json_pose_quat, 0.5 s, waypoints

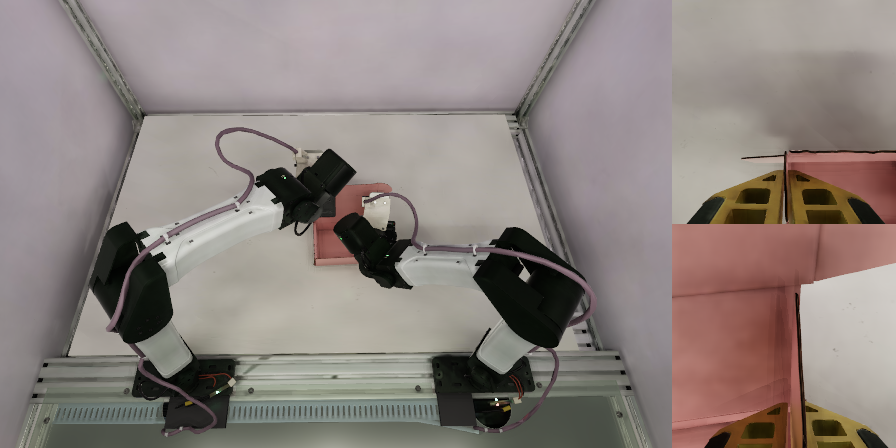R 333 -93 82, 85 -8 -52, -9 -100 1, 2. L 339 45 167, 61 1 -79, 1 -100 -1, 0. Camera -112 -3 852, 49 -1 -87, -1 -100 0
{"right": {"position": [0.333, -0.093, 0.082], "rotation": [0.023, 0.872, -0.037, 0.487], "gripper": 0.002}, "left": {"position": [0.339, 0.045, 0.167], "rotation": [0.005, -0.946, -0.004, -0.325], "gripper": 0.000}}

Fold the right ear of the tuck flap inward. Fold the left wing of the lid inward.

{"right": {"position": [0.333, -0.093, 0.081], "rotation": [0.007, 0.874, -0.004, 0.487], "gripper": 0.000}, "left": {"position": [0.341, 0.045, 0.167], "rotation": [0.016, -0.944, -0.020, -0.330]}}
